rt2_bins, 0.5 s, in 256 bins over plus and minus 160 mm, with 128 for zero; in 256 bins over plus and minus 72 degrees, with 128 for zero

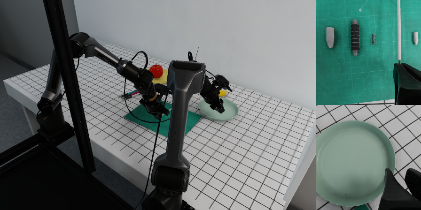R 475 -209 81, 50 -33 -80, -57 -82 -2, 26. L 297 -19 43, 40 -3 -92, -1 -100 3, 1. Camera -351 -530 668, 64 51 -56, 63 -78 1

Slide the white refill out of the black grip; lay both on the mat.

0 128 129 128 128 128 128 189 128 129 114 129 128 128 255
